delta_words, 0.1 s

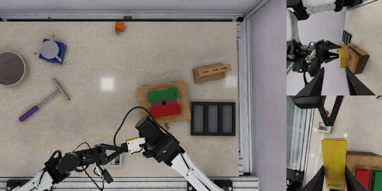R 11 1050 -131, -34 93 -11, -19 5 98, 44. L -83 1018 -159, 97 14 17, -14 99 -1, 49. Camera 1230, 1 100 5, 100 -1 0

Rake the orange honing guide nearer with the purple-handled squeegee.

R right 40 up 4 away 8 tipnear 1 cw 3 tipright 1 close 44 L left 43 down 26 away 6 tipnear 5 ccw 3 tipleft 5 open 1
